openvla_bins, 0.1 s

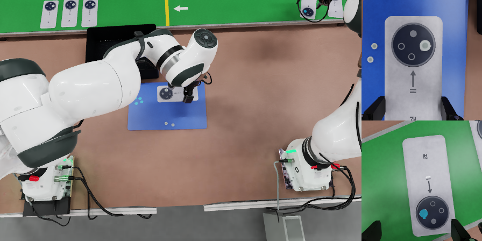R 605 -553 1158, 8 15 99, 95 30 -12, 90. L 17 -116 1001, -15 31 94, -6 -95 31, 73. Camera 1029, 0 -31 -95

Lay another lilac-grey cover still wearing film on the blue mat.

132 125 130 129 127 126 255 128 128 128 128 128 128 171
